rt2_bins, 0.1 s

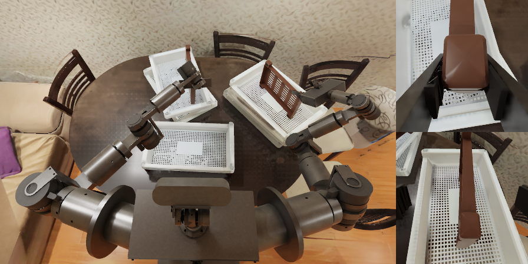R 597 -508 400, 70 36 -62, 51 -86 8, 96. L 718 38 280, 64 14 -76, 14 -99 -7, 27. Camera -126 -25 1325, 45 2 -89, 2 -100 -2

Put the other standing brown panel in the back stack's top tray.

0 128 128 128 128 128 128 0 128 128 127 128 128 128 255
